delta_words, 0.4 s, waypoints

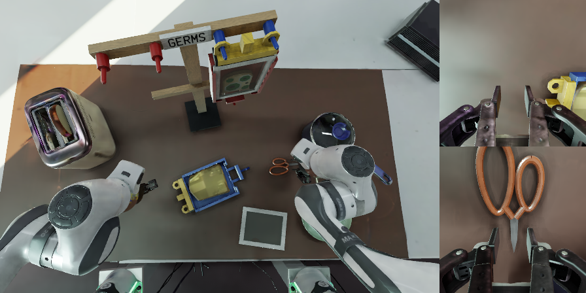R 319 739 39, 3 100 2, -9 -2 100, 35. L -247 670 -53, 0 100 0, 92 0 39, 36. Camera 763, 2 99 15, 100 -2 0

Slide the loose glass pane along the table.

R left 3 up 54 tipaway 0 open 1 L right 0 close 1
